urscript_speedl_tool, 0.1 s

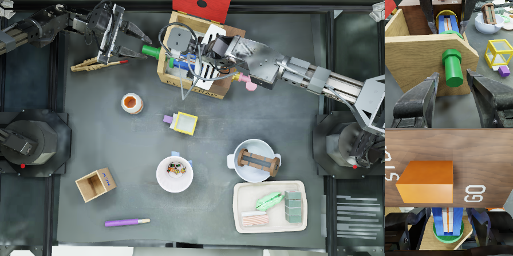R 5 776 222, -39 91 14, -29 2 -96, 51. L -126 774 262, 92 27 -28, -29 -1 -96, 35. Camera 910, 0 100 6, 100 0 0

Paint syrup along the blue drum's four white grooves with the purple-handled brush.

speedl(in_tool([0.000, 0.001, -0.143, 0.00, 0.00, 0.00]), a=5) # right
rq_move(49) # right
speedl(in_tool([0.101, 0.105, -0.068, -0.22, -0.40, -0.17]), a=5) # left
rq_move(113) # left
